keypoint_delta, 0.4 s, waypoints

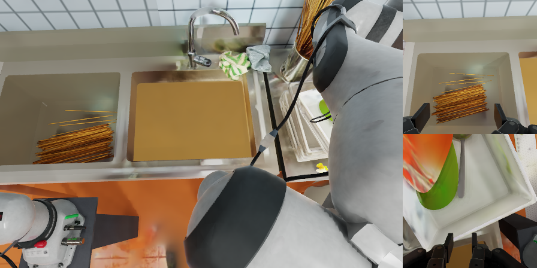R 371 591 306, 3 99 -10, -18 -10 -98, 30. L -564 493 343, -2 89 45, 100 1 1, 90. Camera 882, 0 94 35, 100 0 0

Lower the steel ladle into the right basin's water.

R533581499504501504497500496
